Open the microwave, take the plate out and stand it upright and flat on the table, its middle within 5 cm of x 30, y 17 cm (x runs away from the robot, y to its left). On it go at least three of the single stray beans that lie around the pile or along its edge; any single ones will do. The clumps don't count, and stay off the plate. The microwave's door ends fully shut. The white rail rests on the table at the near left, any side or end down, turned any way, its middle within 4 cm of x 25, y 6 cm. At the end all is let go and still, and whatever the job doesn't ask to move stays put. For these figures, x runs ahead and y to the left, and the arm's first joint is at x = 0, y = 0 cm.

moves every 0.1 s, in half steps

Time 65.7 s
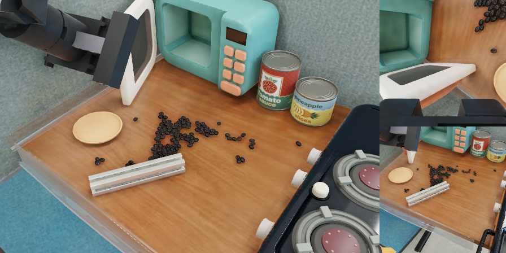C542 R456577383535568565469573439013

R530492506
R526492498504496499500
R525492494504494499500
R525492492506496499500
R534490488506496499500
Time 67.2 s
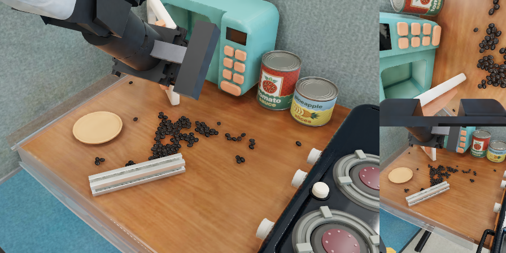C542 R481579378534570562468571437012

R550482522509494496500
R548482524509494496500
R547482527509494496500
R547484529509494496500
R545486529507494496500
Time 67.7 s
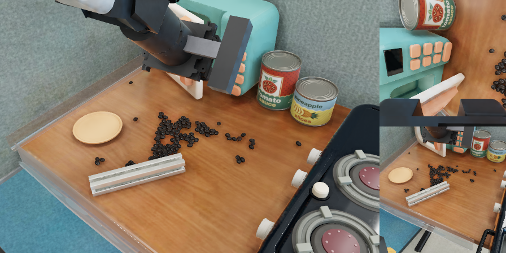C542 R491578381534569563469572438012

R545486527507496496500
R542488526507496496500
R531490522506496499500
R523492522504496499500
R517494521
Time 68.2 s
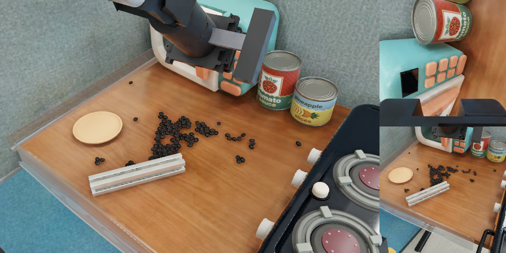C542 R499577385535568565470574440012

R513496520
R509500512
R503502505
R501502504
R501502504
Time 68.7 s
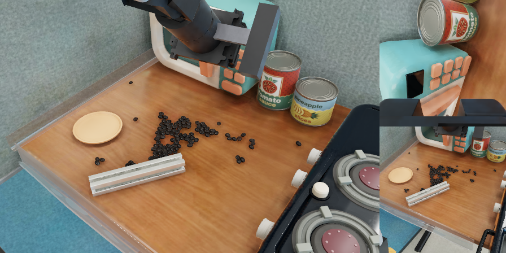C542 R500576387534567565470574439012

R484504483
R465506463498496500500
R449516452482490502509
R437518448469486501509
R441512456461482498505
R438514458455480500500
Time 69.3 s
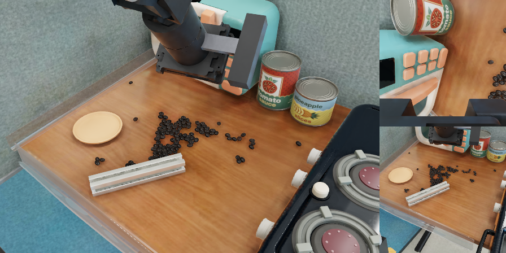C542 R492581380527578556472563427021

R443512463450478497500
R448520458448480497500
R449538452442482498500
R444556443437482502500
R443562437433482502500
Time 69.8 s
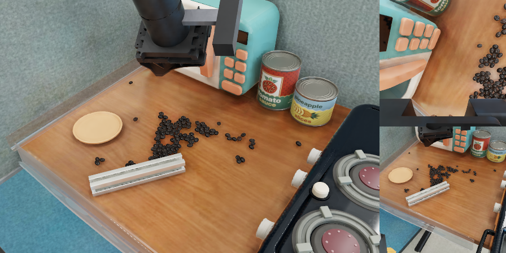C542 R483582378521590537483541410021

R446554438434482500500
R462536449451486499500
R471530453458488497500
R478528456465490498500
R479530462467490497500
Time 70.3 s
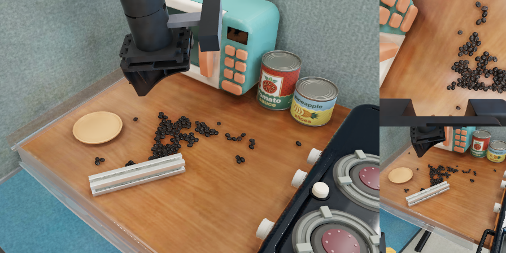C542 R477588372517597514491516402021

R479526472472492496500
R485522477481494496500
R492520483487496495500
R497520486490496494500
R497524488491496496500
